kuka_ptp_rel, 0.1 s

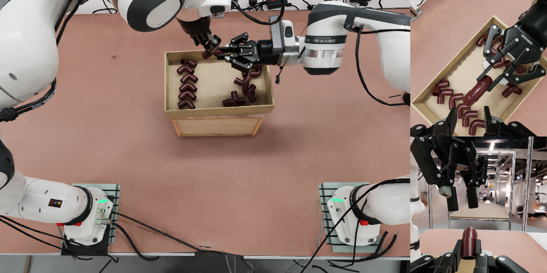R joints 16 3 17 -127 112 115 -138, 431 -4 405, -1 100 0, 100 1 1, 22. L joints -9 5 -42 -91 6 106 -8, 416 49 461, 16 -14 -98, -70 -71 -2, 41. Camera -55 34 1047, 32 2 -95, -1 -100 -2

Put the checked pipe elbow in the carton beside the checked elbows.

R: GRIP(0.0)
L: GRIP(41.2)
